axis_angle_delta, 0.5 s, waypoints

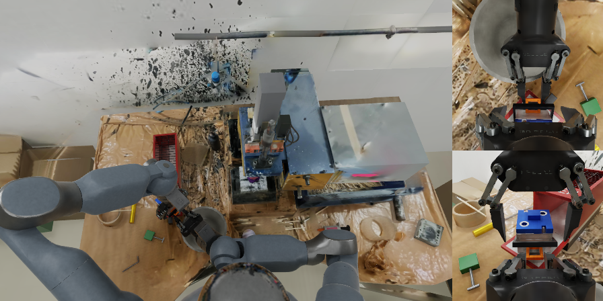R 391 186 55, 62 59 -52, 68 -73 -1, 28. L 394 190 88, 0 0 -100, -69 73 1, 88. Camera 48 24 1187, 47 -3 -88, -5 -100 1

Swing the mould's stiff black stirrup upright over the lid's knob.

right position: 0.0 0.0 0.0; gripper: 0.0
left position: -0.2 0.0 -1.4; rotation: 0.73 0.66 0.17 0.2; gripper: 8.8
